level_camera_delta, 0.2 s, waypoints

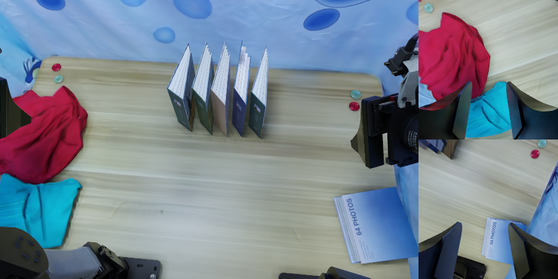R 253 457 183, -17 77 61, 97 0 26, 60. L -385 479 252, 28 76 59, 90 -1 -43, 46. Camera 730, -4 93 37, 100 4 0

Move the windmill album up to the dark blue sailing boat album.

done
